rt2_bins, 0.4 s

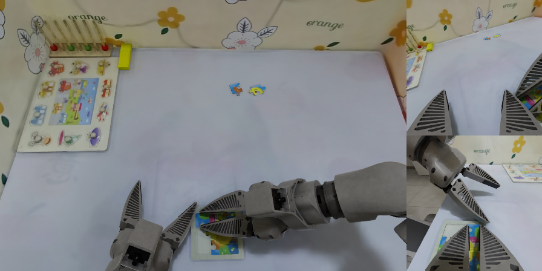R 297 -3 19, -14 76 -64, 98 19 1, 22. L 328 93 28, 81 -6 -59, -19 -97 -17, 119. Base. Camera 227 -5 591, 42 6 -91, 13 -99 0

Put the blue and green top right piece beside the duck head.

0 127 128 131 127 128 128 216 128 128 128 128 128 128 2 128 128 128
